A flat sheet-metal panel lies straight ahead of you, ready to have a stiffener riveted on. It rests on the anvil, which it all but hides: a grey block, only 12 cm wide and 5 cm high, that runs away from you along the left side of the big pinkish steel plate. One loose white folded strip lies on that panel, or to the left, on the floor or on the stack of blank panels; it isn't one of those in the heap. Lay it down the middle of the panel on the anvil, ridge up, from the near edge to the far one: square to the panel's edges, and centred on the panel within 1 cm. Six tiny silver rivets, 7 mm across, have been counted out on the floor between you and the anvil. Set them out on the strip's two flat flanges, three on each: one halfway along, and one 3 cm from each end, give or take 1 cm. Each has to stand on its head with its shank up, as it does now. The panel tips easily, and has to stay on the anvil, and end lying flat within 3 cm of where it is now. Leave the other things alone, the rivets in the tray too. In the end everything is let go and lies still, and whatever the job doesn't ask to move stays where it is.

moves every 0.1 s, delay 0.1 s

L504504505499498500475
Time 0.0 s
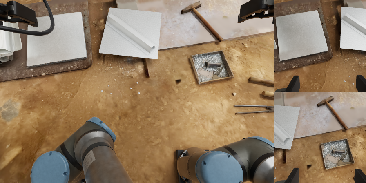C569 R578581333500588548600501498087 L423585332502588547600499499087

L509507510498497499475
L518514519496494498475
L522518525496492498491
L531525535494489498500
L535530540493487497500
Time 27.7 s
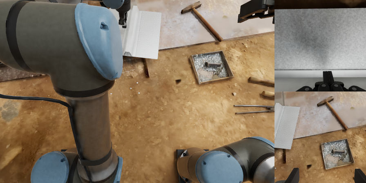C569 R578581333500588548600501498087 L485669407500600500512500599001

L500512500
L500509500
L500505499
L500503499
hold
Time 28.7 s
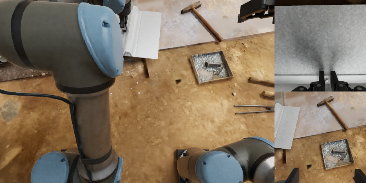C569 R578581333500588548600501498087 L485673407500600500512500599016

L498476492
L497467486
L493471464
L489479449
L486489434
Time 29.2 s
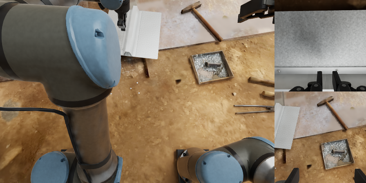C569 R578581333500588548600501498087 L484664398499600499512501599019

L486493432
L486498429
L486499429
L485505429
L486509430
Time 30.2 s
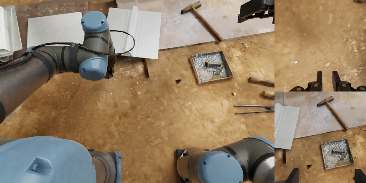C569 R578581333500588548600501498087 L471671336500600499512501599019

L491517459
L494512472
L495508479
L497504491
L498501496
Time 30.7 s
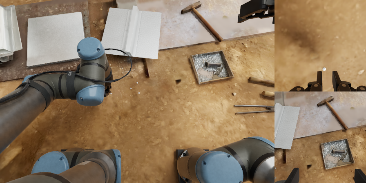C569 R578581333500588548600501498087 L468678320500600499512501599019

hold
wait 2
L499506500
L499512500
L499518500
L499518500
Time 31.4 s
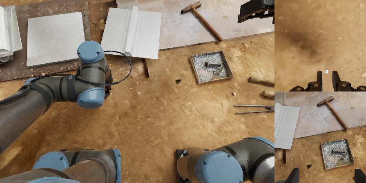C569 R578581333500588548600501498087 L468681320500600500512500599019

L499516500
L500514500
L500510500
L500507500
L500503500
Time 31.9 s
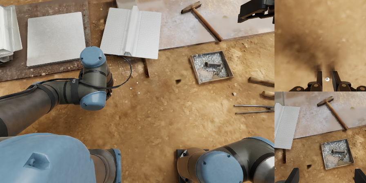C569 R578581333500588548600501498087 L467687320500600500512500599019

hold
hold
hold
L500500500500500500481
L500500500500500500481
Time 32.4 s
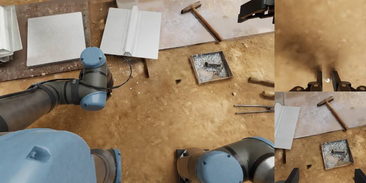C569 R578581333500588548600501498087 L467687320500600500512500599019

L500500500500500500481
hold
L500494501
L500487502
L502476513
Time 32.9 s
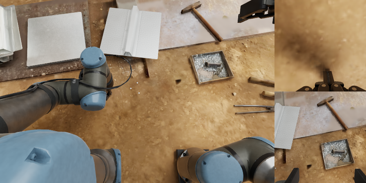C569 R578581333500588548600501498087 L467687320500600499512501599001

L504471523
L507465541
L508463550
L510463561
L511465563
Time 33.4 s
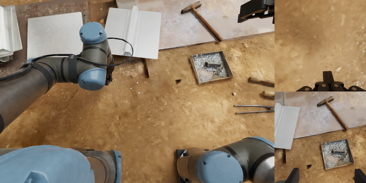C569 R578581333500588548600501498087 L470673335500600500512500599001

L512471568
L512477571
L513487573
L513493574
L513498574
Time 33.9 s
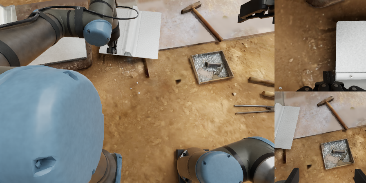C569 R578581333500588548600501498087 L476662366499600500512500599001

L513500574
L513500574
L513501574
L513500574
L514501574
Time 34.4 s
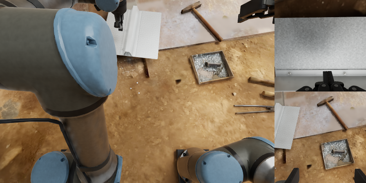C569 R578581333500588548600501498087 L482662400499600500512500599001

L513501570
L512501566
L510501555
L509500547
L506501532
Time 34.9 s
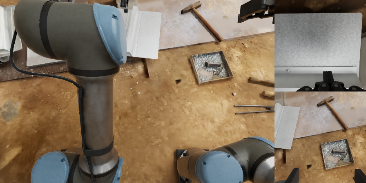C569 R578581333500588548600501498087 L487662430499600500512500599001

L505500525
L503500512
L502499506
hold
hold
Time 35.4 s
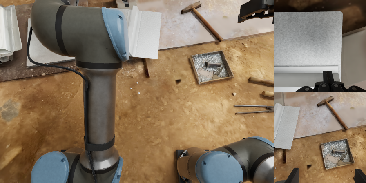C569 R578581333500588548600501498087 L488663438499600500512500599001

L501507500
L501514500
L501521500
L500522499
L500520499
L500517499
L500512500
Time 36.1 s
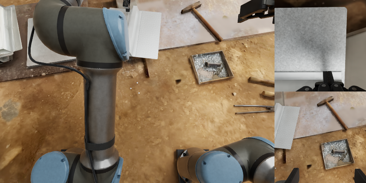C569 R578581333500588548600501498087 L489671438500600500512500599001

L500509500
L500505500
L500503500
hold
hold
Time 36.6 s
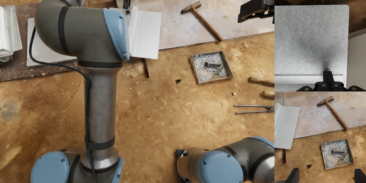C569 R578581333500588548600501498087 L489673438500600500512500599001

L500501500500500500518
L500501500500500500518
L500494500500500500518
L500487499500500500506
L502475491
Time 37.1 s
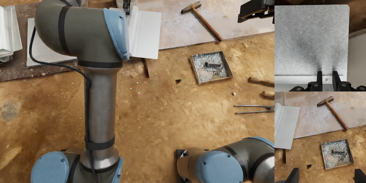C569 R578581333500588548600501498087 L489673438499600499512501599019

L503466484
L506470461
L508479446
L511489431
L512493429
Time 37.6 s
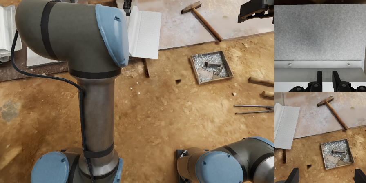C569 R578581333500588548600501498087 L491663422499600499512501599019

L512497425
L511497426
L511498426
L512498426
L512498426
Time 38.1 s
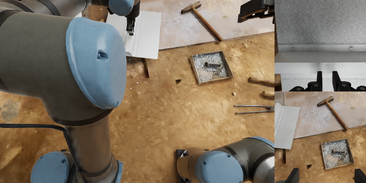C569 R578581333500588548600501498087 L495662389499600499512501599019

L512498426
L511505427
L511511427
L510522434
L509527440
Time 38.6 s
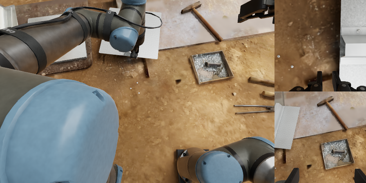C569 R578581333500588548600501498087 L500665355499600500512501599019

L507529454
L506526462
L504520475
L503516481
L502507491
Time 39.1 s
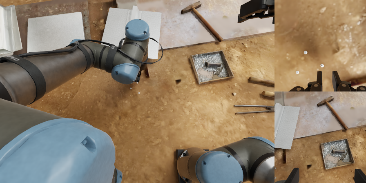C569 R578581333500588548600501498087 L503677336499600500512500599019

L501503496
hold
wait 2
L500506500
L500512500
L500517500
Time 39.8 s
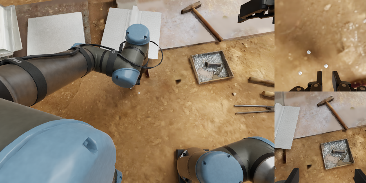C569 R578581333500588548600501498087 L503679335500600500512500599019

L500518500
L500516500
L500514500
L500510500
L500508500
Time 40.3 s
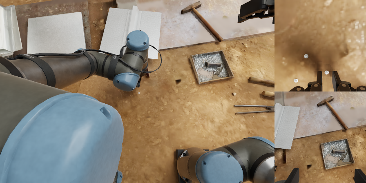C569 R578581333500588548600501498087 L503686335500600500512500599019

L500504499
hold
hold
hold
hold
L500499500500500500481
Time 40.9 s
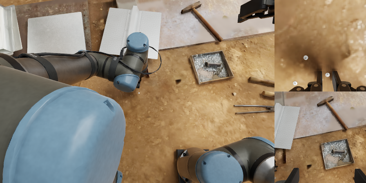C569 R578581333500588548600501498087 L503688335499600500512500599019

L500498500500500500481
L500498500500500500481
hold
hold
hold
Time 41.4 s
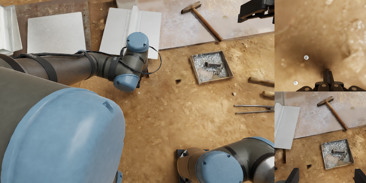C569 R578581333500588548600501498087 L503687335499600500512500599001

L500494501
L500489502
L500478507
L499471511
L498460522
L496455529
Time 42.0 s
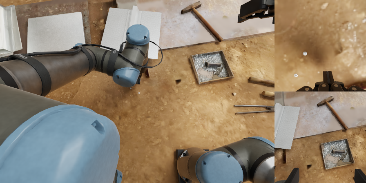C569 R578581333500588548600501498087 L503679337499600500512500599001

L495456544
L494461552
L493475558
L493487556
L494498548
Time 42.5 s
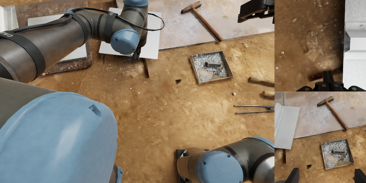C569 R578581333500588548600501498087 L501662358500600500512500599001

L495500541
L496502529
L496502523
L498502511
L498501505
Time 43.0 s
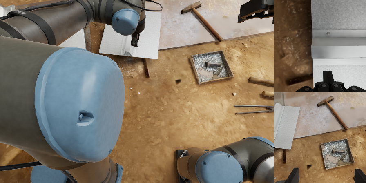C569 R578581333500588548600501498087 L500662373500600500512500599001

hold
hold
L499508500
L499515500
L499521500
L499522500
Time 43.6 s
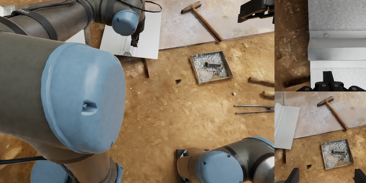C569 R578581333500588548600501498087 L500665374500600500512500599001

L499520500
L500517499
L500512499
L500509499
L500505500
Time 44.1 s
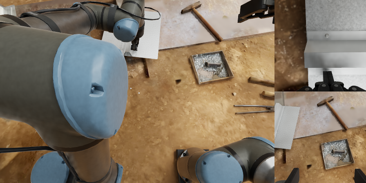C569 R578581333500588548600501498087 L500672374500600500512500599001

L500503499
hold
hold
L500501500500500500518
L500501500500500500518
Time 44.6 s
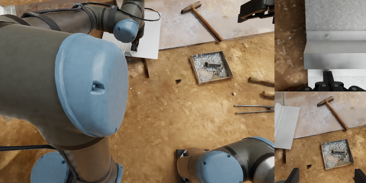C569 R578581333500588548600501498087 L500673374500600500512500599001

L500495500500500500518
L500488499500500500506
L499475493
L499465488
L497472467
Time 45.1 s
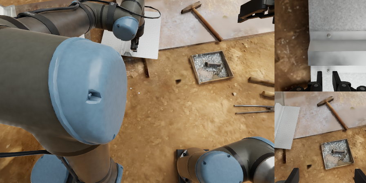C569 R578581333500588548600501498087 L499668373500600500512500599019

L495484448
L494504433
L494515432
L495527436
L495528442
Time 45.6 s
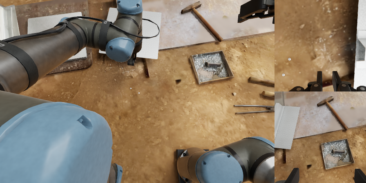C569 R578581333500588548600501498087 L497666348499600500512500599019

L496526454
L496523461
L498516473
L499512479
L500505490
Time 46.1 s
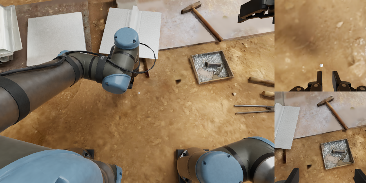C569 R578581333500588548600501498087 L495677329499600500512500599019

L500502495
hold
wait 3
L500506500
L500512500
L500518500
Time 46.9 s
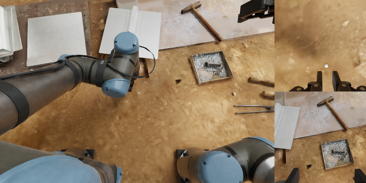C569 R578581333500588548600501498087 L494679327500600500512500599019

L500519500
L500517500
L500514500
L500510500
L500508500
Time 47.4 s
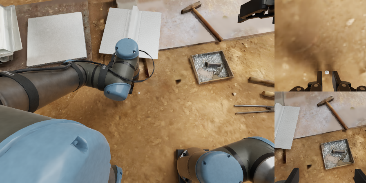C569 R578581333500588548600501498087 L494686327500600500512500599019

L500504500
L500502500
hold
hold
L500500500500500500481
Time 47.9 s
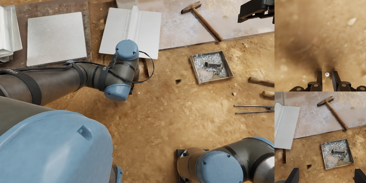C569 R578581333500588548600501498087 L494687327500600500512500599019

L500500500500500500481
L500500500500500500481
hold
L500494501
L500487502
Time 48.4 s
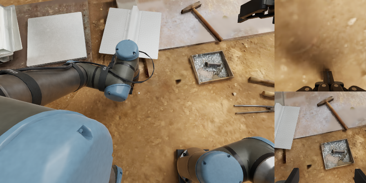C569 R578581333500588548600501498087 L494687327500600500512500599001

L501474511
L502467520
L503458536
L504456546
L505457559
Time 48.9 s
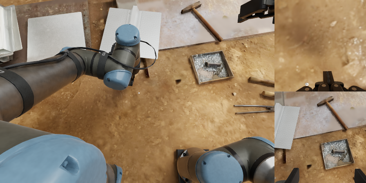C569 R578581333500588548600501498087 L495675335499600500512500599001

L506464565
L506476572
L507485574
L507495575
L507498576
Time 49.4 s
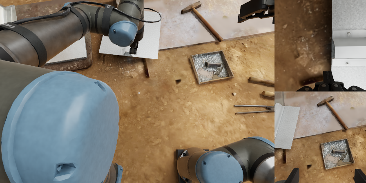C569 R578581333500588548600501498087 L499662366500600500512500599001

L506501572
L505501569
L505501557
L504501550
L503500534
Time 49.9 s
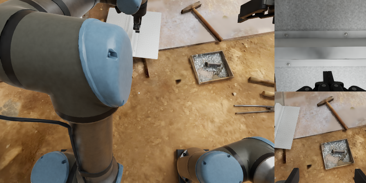C569 R578581333500588548600501498087 L503662396500600500512500599001

L501500527
L500500513
L499500506
hold
hold
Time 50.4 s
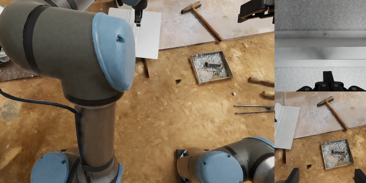C569 R578581333500588548600501498087 L503663405500600500512500599001

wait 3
L499506501
L499513501
L500520500
L500523499
L500521499
L500518500
L500513500
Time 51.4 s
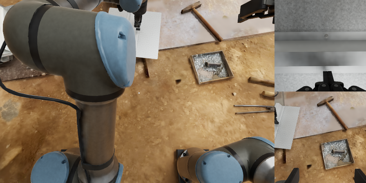C569 R578581333500588548600501498087 L503670405500600500512500599001

L500510500
L500506499
L500504499
L500503499
L500502500
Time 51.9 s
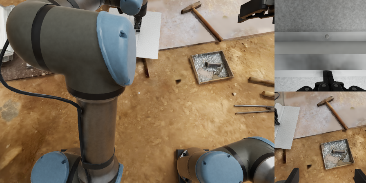C569 R578581333500588548600501498087 L503673405500600500512500599001

hold
L500501500500500500518
L500501500500500500518
L500494500500500500518
L500488500500501500506
L500477493
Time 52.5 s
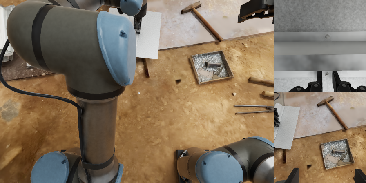C569 R578581333500588548600501498087 L503673404500600500512500599019

L501469487
L501471466
L503478451
L503488436
L504493433
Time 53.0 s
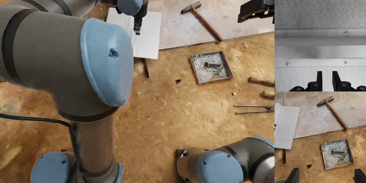C569 R578581333500588548600501498087 L503663391499600500513500599019

L504499429
L504499429
L503504429
L503507430
L504516431
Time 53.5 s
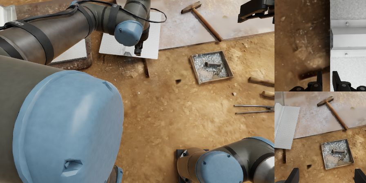C569 R578581333500588548600501498087 L504663359499600500513500599019

L504520433
L503524439
L503524445
L503522455
L502519461
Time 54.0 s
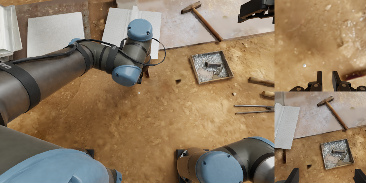C569 R578581333500588548600501498087 L505673331499600500513500599019

L502513473
L502509479
L502504490
L501501495
hold
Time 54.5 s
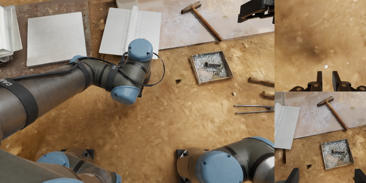C569 R578581333500588548600501498087 L505678321499600500513500599019

hold
L500505500
L500512500
L500518500
L500519499
L500517499
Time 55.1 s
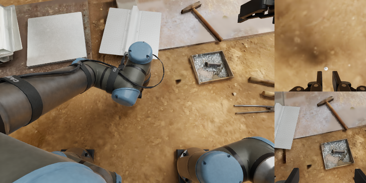C569 R578581333500588548600501498087 L505682321500600500513500599019

L500514499
L500510500
L500507500
L500504500
L500502499
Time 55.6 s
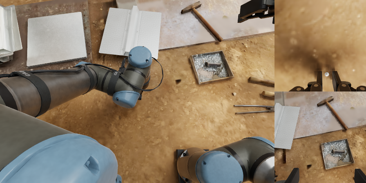C569 R578581333500588548600501498087 L505687321500600500513500599019

hold
hold
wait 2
L500500500500500500481
L500500500500499500481
L500500500500500500481
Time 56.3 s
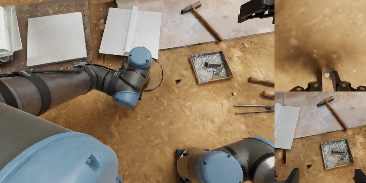C569 R578581333500588548600501498087 L505688321500600500513500599012

hold
L500494501
L500488502
L501477512
L501470521
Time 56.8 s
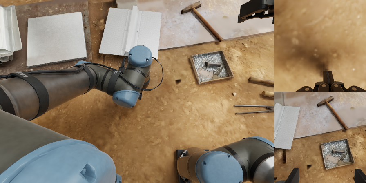C569 R578581333500588548600501498087 L505685321499600500513500599001

L500463537
L499460545
L500460558
L500463562
L500472568
